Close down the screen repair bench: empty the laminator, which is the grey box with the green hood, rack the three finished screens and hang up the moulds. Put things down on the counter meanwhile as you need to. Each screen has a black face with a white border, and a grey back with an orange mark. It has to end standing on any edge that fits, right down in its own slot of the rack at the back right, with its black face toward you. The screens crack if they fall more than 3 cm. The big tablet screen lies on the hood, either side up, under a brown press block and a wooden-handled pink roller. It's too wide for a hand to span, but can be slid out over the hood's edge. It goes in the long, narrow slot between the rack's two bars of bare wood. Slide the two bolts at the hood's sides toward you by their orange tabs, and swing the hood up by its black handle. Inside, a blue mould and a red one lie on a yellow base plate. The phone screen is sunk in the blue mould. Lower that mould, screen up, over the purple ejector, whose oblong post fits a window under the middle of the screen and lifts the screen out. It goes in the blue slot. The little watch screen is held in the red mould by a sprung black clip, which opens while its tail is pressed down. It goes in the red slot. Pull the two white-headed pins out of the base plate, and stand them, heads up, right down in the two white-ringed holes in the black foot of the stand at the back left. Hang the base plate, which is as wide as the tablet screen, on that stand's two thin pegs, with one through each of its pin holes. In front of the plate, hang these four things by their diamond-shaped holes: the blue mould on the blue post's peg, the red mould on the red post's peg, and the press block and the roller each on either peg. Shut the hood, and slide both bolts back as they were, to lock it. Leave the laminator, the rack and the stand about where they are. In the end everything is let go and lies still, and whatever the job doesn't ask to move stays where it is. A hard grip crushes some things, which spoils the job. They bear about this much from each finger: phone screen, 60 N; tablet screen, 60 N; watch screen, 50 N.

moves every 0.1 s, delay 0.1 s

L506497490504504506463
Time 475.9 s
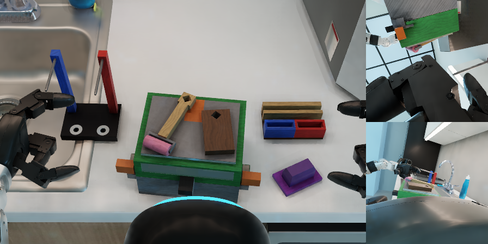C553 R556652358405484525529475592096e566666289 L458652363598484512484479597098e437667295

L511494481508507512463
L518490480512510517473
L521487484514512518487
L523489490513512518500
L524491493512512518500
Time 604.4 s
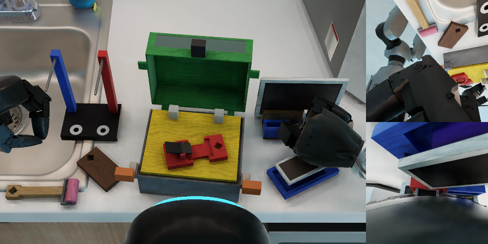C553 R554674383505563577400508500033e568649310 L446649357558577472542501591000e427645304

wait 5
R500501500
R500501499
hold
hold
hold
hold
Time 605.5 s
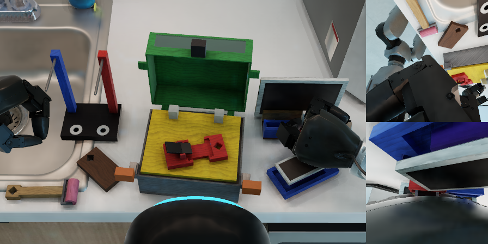C553 R553675383505563577400509499033e568649310 L446649357558577472542501591000e427645304

R501501500500501500523
R501501500500501500523
R501494498500500500515
R500488497500500500511
R498479487500500501508
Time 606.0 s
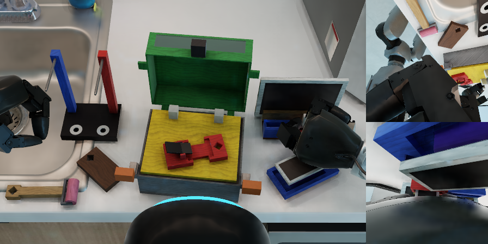C553 R554674382506563577401511499042e569648309 L446649357558577472542501591000e427645304

R496472479500500502507
R486477480496504506521
R474484489492510511521
R471491494489514513517
R475492494488516512512
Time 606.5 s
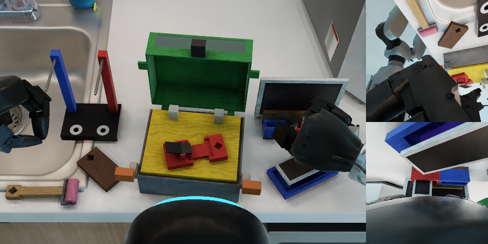C553 R551668376510569572401506508055e575645302 L446649357558577472542501591000e427645304

R476493494489516512509
R475493494489516512507
R477491494489516512506e495504505
R478491494488516512505e494504507
R478493493488516512505
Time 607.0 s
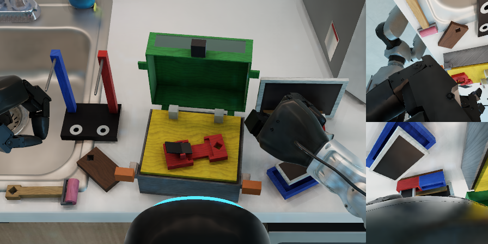C553 R540666373514582556405495532060e574648303 L446649357558577472542501591000e427645304

R477495492487516511500
R479493493487516511500
R479491493488516511500
R480492493488516511500
R481492494488516510500
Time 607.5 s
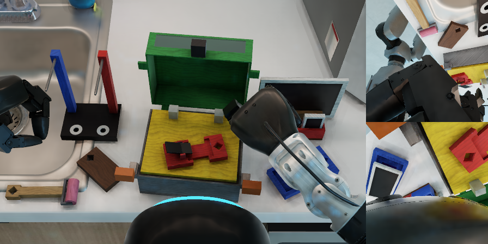C553 R530664370511593535417489555061e568652308 L446649357558577472542501591000e427645304

R482493494487516510500
R482493494488516509500
R482494495488516509500
R482495496488516509500
R485498497489516508500
